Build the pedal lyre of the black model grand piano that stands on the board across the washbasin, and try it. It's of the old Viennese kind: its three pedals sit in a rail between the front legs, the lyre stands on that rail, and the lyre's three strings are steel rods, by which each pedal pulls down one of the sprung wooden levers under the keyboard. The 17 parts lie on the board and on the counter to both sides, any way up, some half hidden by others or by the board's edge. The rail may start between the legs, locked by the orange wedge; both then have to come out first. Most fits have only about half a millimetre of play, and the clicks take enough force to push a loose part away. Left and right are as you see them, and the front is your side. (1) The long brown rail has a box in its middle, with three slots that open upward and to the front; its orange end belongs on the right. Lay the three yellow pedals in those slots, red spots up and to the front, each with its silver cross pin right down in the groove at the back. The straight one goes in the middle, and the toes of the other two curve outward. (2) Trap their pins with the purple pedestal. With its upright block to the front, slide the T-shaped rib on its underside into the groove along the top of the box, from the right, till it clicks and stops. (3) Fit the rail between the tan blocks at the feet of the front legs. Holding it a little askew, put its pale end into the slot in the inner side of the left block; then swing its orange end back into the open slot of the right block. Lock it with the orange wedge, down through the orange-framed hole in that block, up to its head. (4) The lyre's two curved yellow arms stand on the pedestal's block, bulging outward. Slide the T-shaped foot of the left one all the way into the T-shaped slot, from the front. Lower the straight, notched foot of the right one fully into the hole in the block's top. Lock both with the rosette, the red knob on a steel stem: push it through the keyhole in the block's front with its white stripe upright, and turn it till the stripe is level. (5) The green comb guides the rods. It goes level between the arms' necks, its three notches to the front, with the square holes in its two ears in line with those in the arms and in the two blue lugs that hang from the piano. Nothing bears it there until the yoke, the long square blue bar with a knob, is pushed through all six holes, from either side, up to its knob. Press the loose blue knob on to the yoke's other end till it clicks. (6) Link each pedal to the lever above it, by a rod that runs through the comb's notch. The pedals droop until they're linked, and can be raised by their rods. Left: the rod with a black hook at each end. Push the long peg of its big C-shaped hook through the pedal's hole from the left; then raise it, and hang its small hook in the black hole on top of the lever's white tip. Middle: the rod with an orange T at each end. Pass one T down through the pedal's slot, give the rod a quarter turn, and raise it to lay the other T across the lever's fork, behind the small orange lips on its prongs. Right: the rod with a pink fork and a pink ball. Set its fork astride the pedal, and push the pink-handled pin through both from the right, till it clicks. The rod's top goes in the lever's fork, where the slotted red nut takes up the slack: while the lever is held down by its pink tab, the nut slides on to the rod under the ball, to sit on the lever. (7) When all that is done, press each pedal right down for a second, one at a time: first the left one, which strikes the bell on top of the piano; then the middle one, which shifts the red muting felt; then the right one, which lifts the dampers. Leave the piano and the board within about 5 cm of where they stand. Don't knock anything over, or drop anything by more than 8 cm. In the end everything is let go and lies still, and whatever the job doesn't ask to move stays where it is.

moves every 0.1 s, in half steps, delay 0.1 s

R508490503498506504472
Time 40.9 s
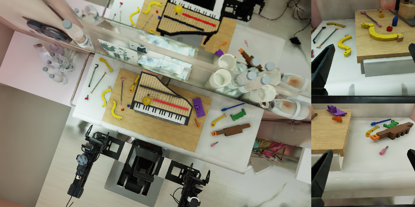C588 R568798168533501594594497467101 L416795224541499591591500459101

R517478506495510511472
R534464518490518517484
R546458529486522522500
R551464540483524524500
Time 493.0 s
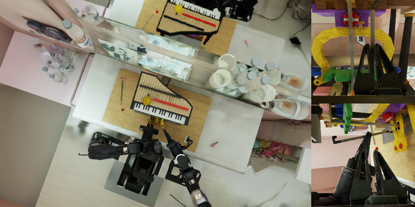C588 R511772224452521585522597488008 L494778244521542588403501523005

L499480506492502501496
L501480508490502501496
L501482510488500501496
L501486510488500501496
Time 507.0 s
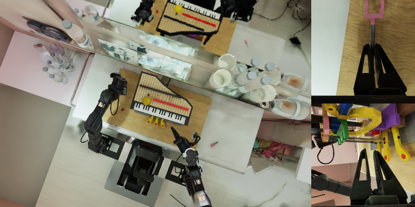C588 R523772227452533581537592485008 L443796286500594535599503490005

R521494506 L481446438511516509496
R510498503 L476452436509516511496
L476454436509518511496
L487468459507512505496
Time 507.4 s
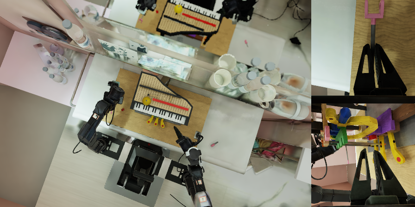C588 R526771228453534582539591484008 L437787273496592540596514477005

L483472458507510505496
L474470447507514509496
L468464435509518511496
L479470458509512505496
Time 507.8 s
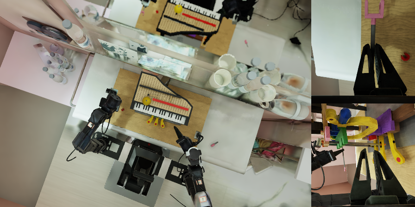C588 R526771228453534582539591484008 L433783265494590543593520471005

L481476456509514505496
L474480447510520513496
L476478450509518509496
L498476468511524505496
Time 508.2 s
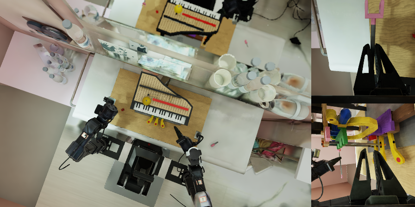C588 R526771228454534582539591484008 L428779256492588548588529462005

L518478480511532509496
L530480484511536511496
L535480488513536509496
L537478486513536507496
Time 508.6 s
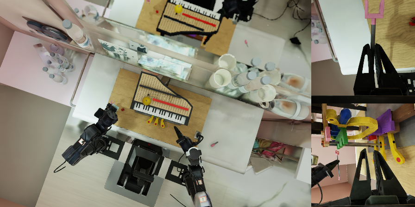C588 R526771228454534582539591484008 L431776253496584555573540444005

L537478486513536509496
L536476484515536508496
L536476482515536508496
L534476480515536508496
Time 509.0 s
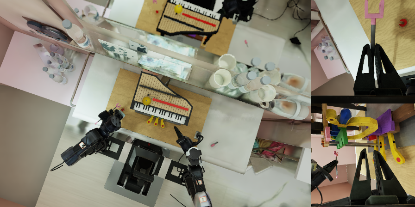C588 R526771228454534582539591484008 L437773250504579561552551431005

L534476480515536506496
L534474478515536506496
L531474476517534506496
L531474474517534508496
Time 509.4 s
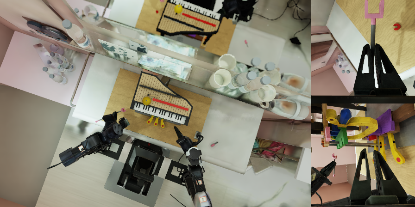C588 R526771228454534582539591484008 L444769247513574566529561426005

L531474474517536508496
L533472472517536506496
L529472470517534506496
L533476472517532508496
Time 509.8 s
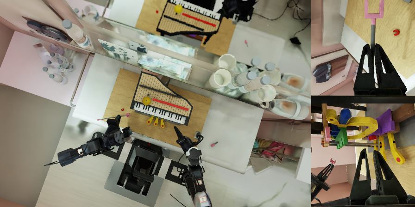C588 R526771228454534582539591484008 L449765243522569569508569428005

L539480475517530508496
L557496485513524509496
L568510494509518511496
L566518498508512513496
